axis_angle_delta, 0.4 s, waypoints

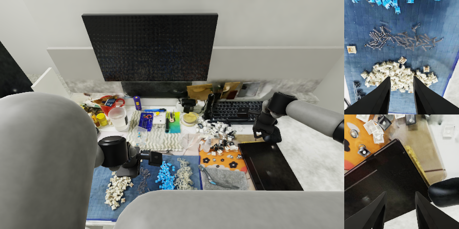R 500 -299 120, 1 0 -100, 89 -46 1, 34. L 323 207 118, -1 0 -100, -100 -6 1, 27. Base. Camera 63 62 715, 68 1 -74, 1 -100 0

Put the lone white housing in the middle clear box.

right position: 0.0 0.0 0.0; gripper: 3.6
left position: 0.0 0.0 0.0; rotation: 0.19 0.68 0.71 0.1; gripper: 2.8
base: 2.0 -0.1 0.0
